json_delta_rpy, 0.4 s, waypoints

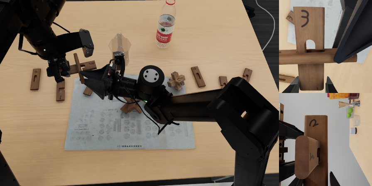R 321 124 191, 24 96 12, -4 13 -99, 28. L 343 176 201, 3 -13 -99, -96 -26 1, 28. Camera -1 4 704, 46 -5 -88, -5 -100 3

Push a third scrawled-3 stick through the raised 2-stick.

{"right": {"position": {"x": -3.8, "y": 2.9, "z": -1.1}, "rotation": {"roll": -0.5, "pitch": -0.1, "yaw": 0.7}, "grip": 0.00}, "left": {"position": {"x": -0.7, "y": -2.6, "z": 0.6}, "rotation": {"roll": -0.8, "pitch": 0.1, "yaw": -0.2}, "grip": 0.00}}
